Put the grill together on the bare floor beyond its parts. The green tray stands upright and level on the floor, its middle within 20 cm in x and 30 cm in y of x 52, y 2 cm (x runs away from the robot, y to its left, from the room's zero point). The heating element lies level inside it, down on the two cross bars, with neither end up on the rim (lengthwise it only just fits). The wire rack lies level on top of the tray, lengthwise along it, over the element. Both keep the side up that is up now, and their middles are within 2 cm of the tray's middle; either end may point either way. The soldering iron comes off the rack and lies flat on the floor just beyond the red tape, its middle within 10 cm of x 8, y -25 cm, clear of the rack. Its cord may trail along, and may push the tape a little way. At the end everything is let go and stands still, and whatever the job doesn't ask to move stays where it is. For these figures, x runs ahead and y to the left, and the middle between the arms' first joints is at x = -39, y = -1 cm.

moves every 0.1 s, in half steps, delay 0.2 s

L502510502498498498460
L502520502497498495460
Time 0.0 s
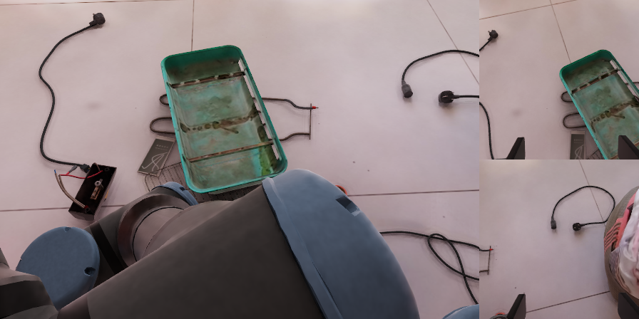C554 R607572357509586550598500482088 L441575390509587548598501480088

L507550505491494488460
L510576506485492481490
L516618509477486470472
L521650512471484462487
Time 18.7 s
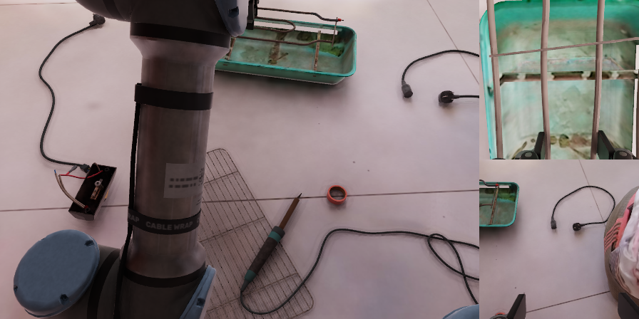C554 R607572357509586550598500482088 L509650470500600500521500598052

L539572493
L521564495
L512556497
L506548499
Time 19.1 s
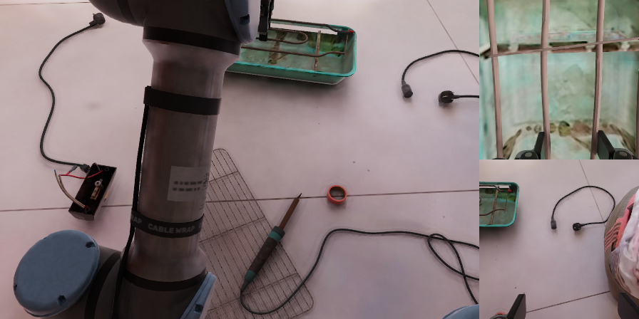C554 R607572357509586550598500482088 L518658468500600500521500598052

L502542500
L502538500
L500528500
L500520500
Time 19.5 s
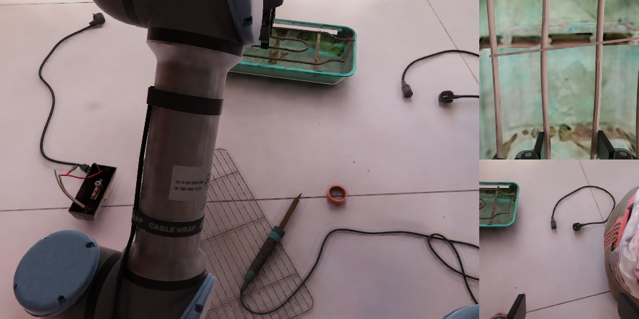C554 R607572357509586550598500482088 L518664468500600500521500598052

L500514500500498500517
L500508502500498500517
L500506502500498500517
L500504502500498500517
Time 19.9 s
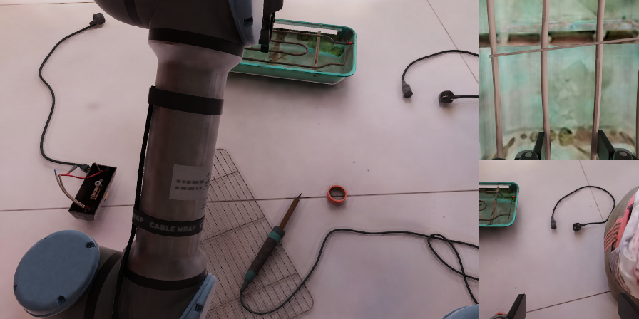C554 R607572357509586550598500482088 L518666468500600500520500598052

L500502500500498500512
hold
hold
hold
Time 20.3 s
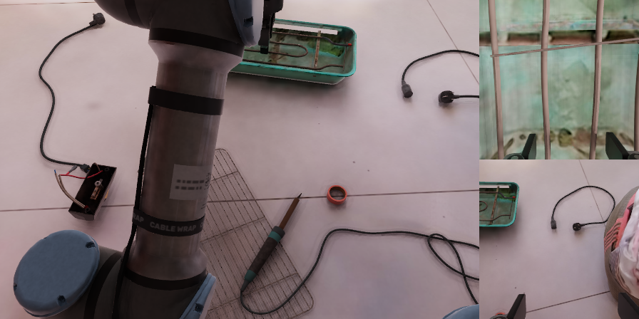C554 R607572357509586550598500482088 L518666468500600500520500598069

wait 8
L500488500
L500476502
L500442500
L500408500
L500380465502514500485
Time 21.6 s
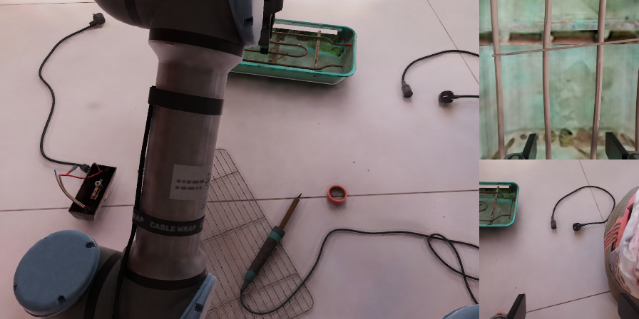C554 R607572357509586550598500482088 L518665468500600500519500598068

L499364433500528500485
L497392378500548500485
L495428333500564500490
L493464300500576500500
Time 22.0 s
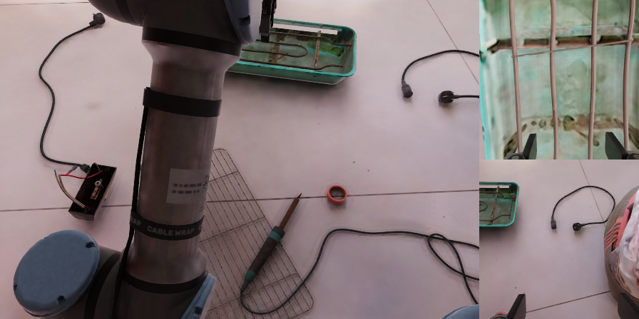C554 R607572357509586550598500482088 L518651463500600500526500597055

L494488284502584500500
L494502274502586500500
L493508270502588500500
L492512266500590500500
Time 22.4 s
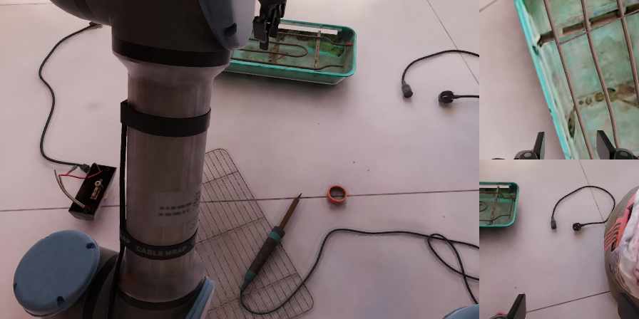C554 R607572357509586550598500482088 L518647443500600500551500586053

L492512266500590500500
L492514266500590500500
L490514266500590500500
L490514266500590500500
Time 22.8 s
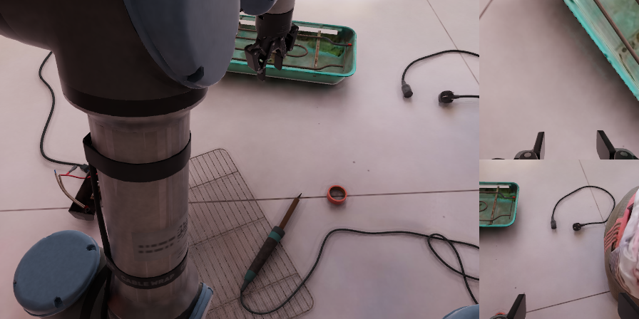C554 R607572357509586550598500482088 L517648412500600500581500558053

L490516266500590500500
L490516266502588500500
L490516266502588500500
L490516266502588500500
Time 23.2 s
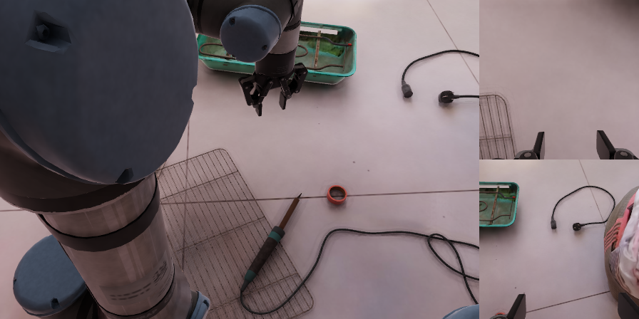C554 R607572357509586550598500482088 L516650384500600499597500524053

L490516268500590500500
L491516272500588500500
L491516279500586500500
L492514301500576500500
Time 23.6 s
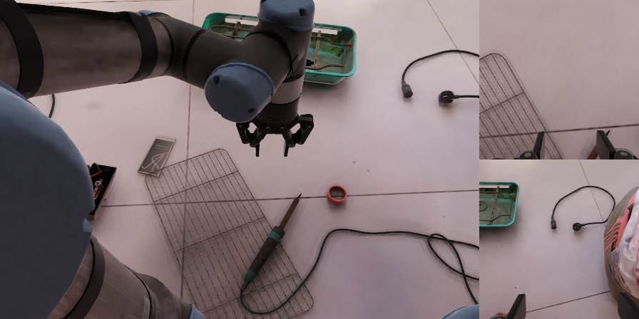C554 R607572357509586550598500482088 L516652356500600500599500488053

L491514324500568500500
L492510364500552500500
L493508397500540500500
L496506435500526500500
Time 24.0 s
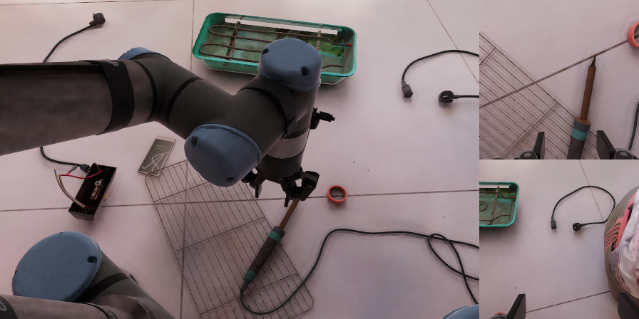C554 R607572357509586550598500482088 L515653335500600500592500461053

L497504462500516500500
L498502480500508500500
L498502490
L499502494
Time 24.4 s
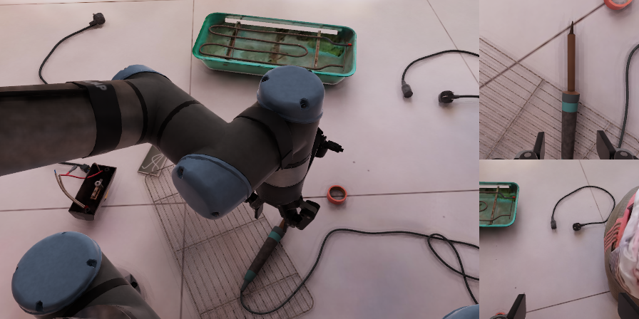C554 R607572357509586550598500482088 L515654325500600500586500449053

hold
hold
hold
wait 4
L500506498
